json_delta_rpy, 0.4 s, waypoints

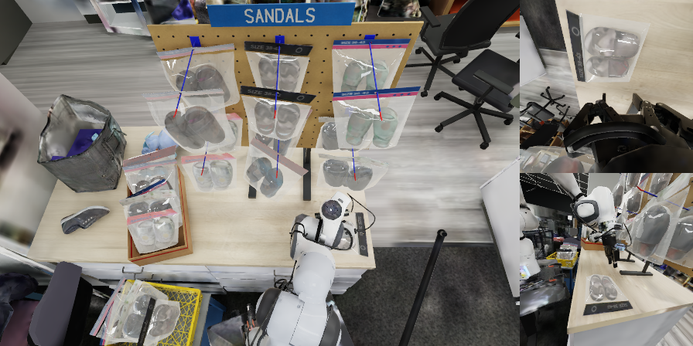R 409 -406 133, 23 -27 -94, 31 93 -19, 62. Camera 10 -1 1447, 48 -12 -87, -35 -94 -6

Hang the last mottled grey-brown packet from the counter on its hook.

{"arm": {"position": {"x": -36.9, "y": -139.4, "z": -60.9}, "rotation": {"roll": 7.0, "pitch": -6.2, "yaw": -4.4}, "grip": 0.72}}
